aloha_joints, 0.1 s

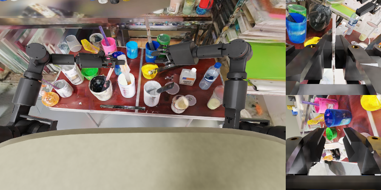R joints -66 96 94 -100 39 88 42, 618 -68 291, 47 68 -56, -31 -47 -83, 28. L joints -116 -89 102 -85 -64 72 42, 624 111 256, 28 -89 -36, -88 -39 27, 4. Torso joints 143. Base. Head 0 60. Camera 119 -2 785, 50 0 -87, -1 -100 -1
[-2.025, -1.555, 1.772, -1.478, -1.125, 1.254, 0.735, 0.05, -1.160, 1.668, 1.633, -1.746, 0.673, 1.536, 0.741, 0.36, 0.143, 0.000, 0.000, 0.000, 0.000, 1.051]

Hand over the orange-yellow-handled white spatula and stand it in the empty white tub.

[-2.011, -1.560, 1.768, -1.452, -1.129, 1.236, 0.779, 0.00, -1.158, 1.668, 1.634, -1.744, 0.673, 1.536, 0.741, 0.36, 0.143, 0.000, 0.000, 0.000, 0.000, 1.050]
